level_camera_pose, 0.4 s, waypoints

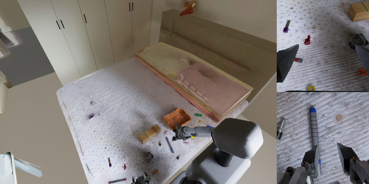R 362 1398 654, -10 97 21, 95 3 31, 34. L 0 1240 305, -28 61 75, 93 -2 36, 88. Camera 1495, 0 73 69, 100 0 0
R590849414490597521595503531034 L500810326472561575593498536088

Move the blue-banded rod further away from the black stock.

R583855411495599515596501527034
